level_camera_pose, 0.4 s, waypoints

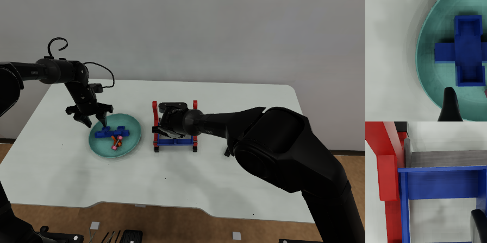R -27 585 367, 0 91 41, 100 0 1, 8. L -304 562 390, 0 99 -10, 100 0 6, 47. Camera 658, 0 82 58, 100 0 0
R493646342500591541600500501008 L424640348500599490600500506047

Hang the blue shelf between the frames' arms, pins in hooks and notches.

R493647341499588547600500502000
